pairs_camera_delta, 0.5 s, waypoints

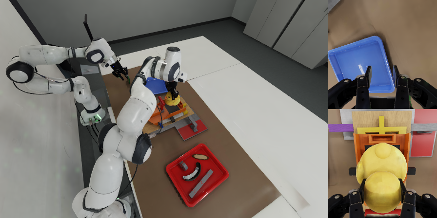R 51 -90 939, 1 61 79, 44 71 -55, 56. L -329 -260 1139, 34 60 72, -94 19 28, 42. Camera 951, 0 -61 -79

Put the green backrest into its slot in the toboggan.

R: position x=-1 y=+0 z=-3 rotation rx=+0.1 ry=+0.0 rz=+0.1 grip=-40 | L: position x=-24 y=-49 z=+59 rotation rx=-7.4 ry=-11.3 rz=-2.5 grip=+1
